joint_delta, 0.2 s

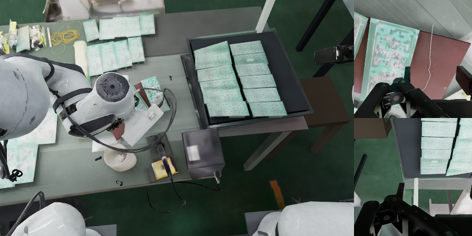R joints -6 -64 -5 -160 -2 127 -11, 352 -372 410, 51 -3 -86, 0 100 -4, 88. L joints 38 1 -54 -156 49 164 -111, 412 173 81, 26 12 -96, -70 70 -10, 65. Camera 16 18 850, 44 -4 -90, -9 -100 0

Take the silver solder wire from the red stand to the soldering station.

L494552524521632481393459
